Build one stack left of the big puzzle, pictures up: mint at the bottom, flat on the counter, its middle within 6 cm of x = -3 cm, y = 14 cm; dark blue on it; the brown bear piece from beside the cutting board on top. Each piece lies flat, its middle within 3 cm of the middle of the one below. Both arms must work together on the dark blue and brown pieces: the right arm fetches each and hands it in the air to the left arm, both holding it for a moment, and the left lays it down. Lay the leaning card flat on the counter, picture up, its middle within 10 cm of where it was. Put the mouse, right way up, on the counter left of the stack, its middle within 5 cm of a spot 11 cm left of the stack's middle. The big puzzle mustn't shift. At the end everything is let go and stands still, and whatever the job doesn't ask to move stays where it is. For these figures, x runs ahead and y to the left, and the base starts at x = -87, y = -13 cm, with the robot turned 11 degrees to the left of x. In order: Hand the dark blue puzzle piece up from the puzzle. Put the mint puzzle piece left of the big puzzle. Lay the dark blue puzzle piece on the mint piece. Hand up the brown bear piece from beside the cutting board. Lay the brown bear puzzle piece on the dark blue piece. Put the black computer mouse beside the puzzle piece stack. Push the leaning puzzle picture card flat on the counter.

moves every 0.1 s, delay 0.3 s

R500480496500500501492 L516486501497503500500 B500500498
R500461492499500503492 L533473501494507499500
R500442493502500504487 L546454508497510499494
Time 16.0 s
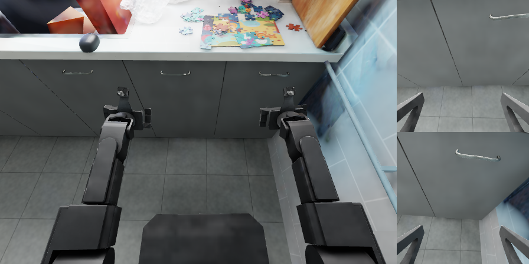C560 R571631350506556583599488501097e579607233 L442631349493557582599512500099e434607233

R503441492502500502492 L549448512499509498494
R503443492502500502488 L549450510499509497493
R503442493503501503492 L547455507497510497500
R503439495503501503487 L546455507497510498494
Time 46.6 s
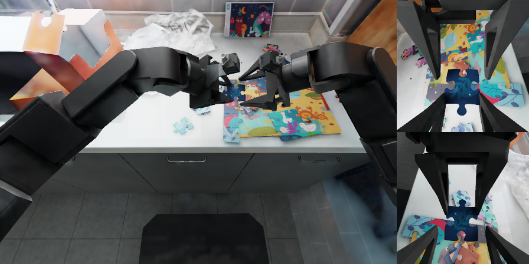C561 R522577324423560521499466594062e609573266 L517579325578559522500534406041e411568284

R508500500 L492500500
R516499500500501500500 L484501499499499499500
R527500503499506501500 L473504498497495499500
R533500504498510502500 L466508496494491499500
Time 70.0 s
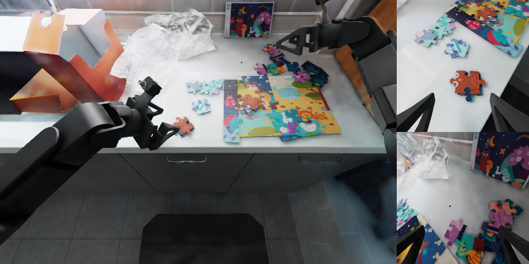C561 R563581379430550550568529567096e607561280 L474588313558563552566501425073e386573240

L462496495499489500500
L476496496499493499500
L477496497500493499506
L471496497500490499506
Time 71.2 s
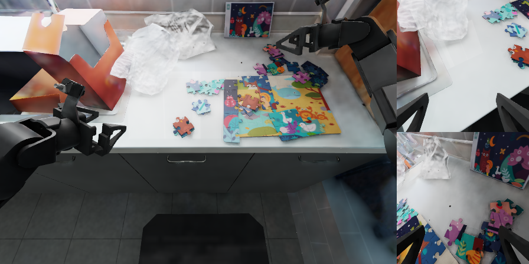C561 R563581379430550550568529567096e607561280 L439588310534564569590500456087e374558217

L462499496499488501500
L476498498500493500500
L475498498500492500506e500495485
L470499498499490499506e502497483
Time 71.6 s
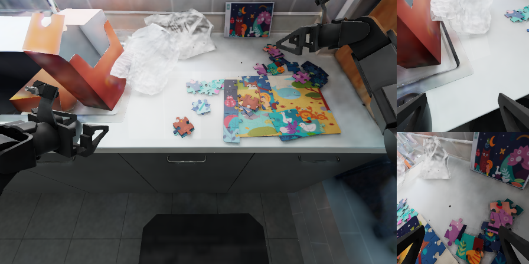C561 R563581379430550550568529567096e607561280 L428588308525564573595500468091e372553211

L469501498499490499500
L474502499500491500500
L480502498499493499500
L484501498499494499500
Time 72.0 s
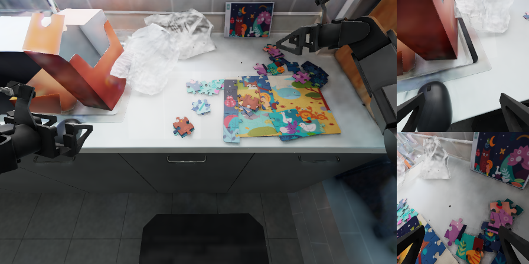C561 R563581379430550550568529567096e607561280 L417587308516564575598501478096e371550205

L485501499500495499500
L487501500500496499500
L487502499499495499500
L489501499500495498500
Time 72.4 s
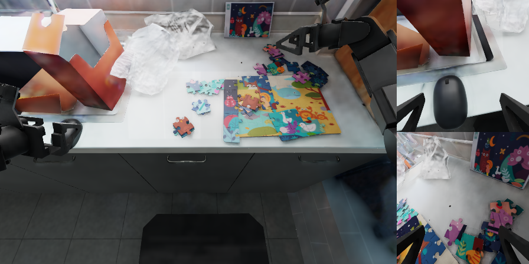C561 R563581379430550550568529567096e607561280 L412587307511564576599501484096e372549203

L490502498500496498500
L489502498499496498500
L491502499499497499500
L495501500
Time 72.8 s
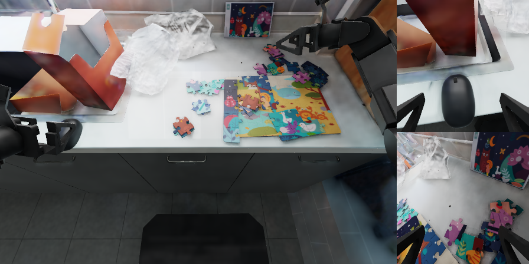C561 R563581379430550550568529567096e607561280 L409587307509564576599501488096e372549201

L496501499
L497501499
L497501499
L497501500
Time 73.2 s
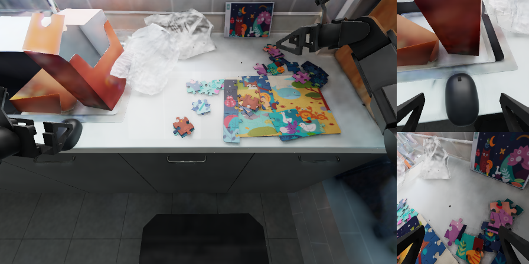C561 R563581379430550550568529567096e607561280 L408587307508565576599501488096e372549201

L497500500
L498500500
hold
hold
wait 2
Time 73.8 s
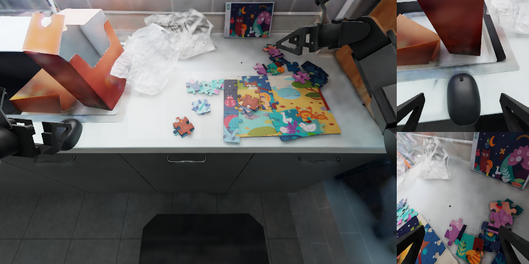C561 R563581379430550550568529567096e607561280 L406588307506565576600500492096e373551202

hold
L500507507500495500500
L500515515500490500500
L507510514501495499500
L507510509
L503513506
L501514506
L502511505501501501495
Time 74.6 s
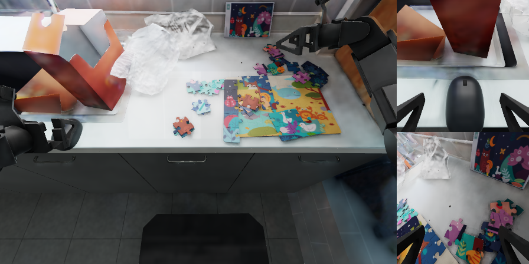C561 R563581379430550550568529567096e607561280 L407592310501565576600498500096e375556204

L502508504501501501495
L502507503501500501494
L503505504
L504502504
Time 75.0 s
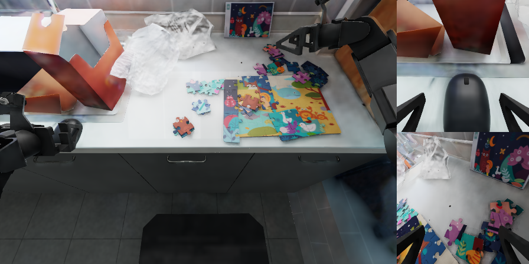C561 R563581379430550550568529567096e607561280 L406598311500565576600499500092e376558204

L502502504501502501493
L502503504501502501495
L502505503
L503503503501501501492
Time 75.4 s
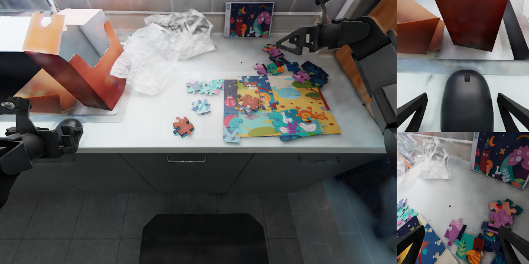C561 R563581379430550550568529567096e607561280 L406600311500565576600499500084e376560204

L504499504501501501495
L503498504501501501492
L503497504502501501492
L503497504501501501492
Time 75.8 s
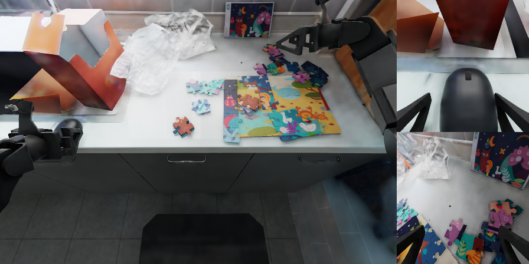C561 R563581379430550550568529567096e607561280 L406602311500566576600499501076e377560204

L503497503501501501492
L503497503501501501492
L502498502501501501492
L502498501501501500492
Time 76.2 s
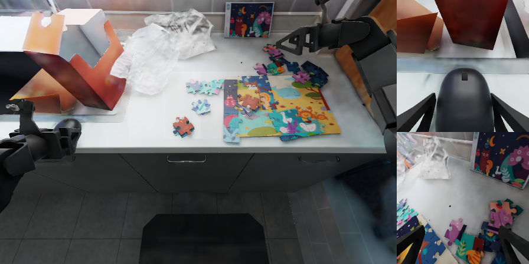C561 R563581379430550550568529567096e607561280 L407602311500565576600500500063e377560205

L500498500500500500495
L500499500500500500495
L500498501500500500506
hold
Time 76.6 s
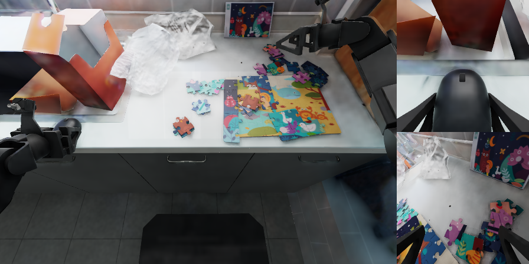C561 R563581379430550550568529567096e607561280 L407602311500565576600500500062e377560205

hold
hold
L501492501
L502485501
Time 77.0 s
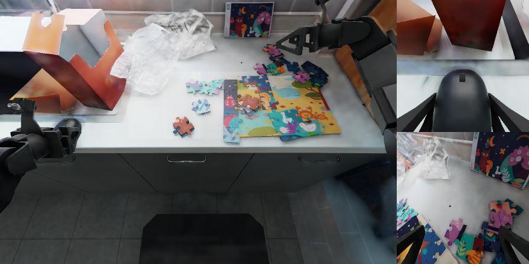C561 R563581379430550550568529567096e607561280 L407602311500565576600500500062e377560205

L513477503
L522470506502502500500
L534474509504504500500
L541486507502504500500
L540494505501504498500
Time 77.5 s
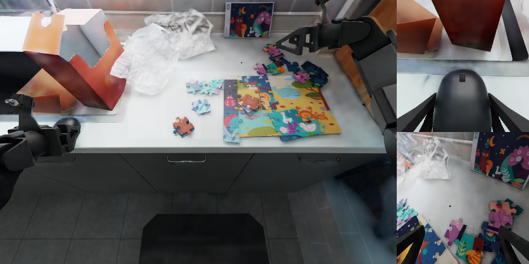C561 R563581379430550550568529567096e607561280 L410596312499566575600500501062e377562208

L542496505501504497500
L538497505
L544497507501503498500
L531497504501503498500
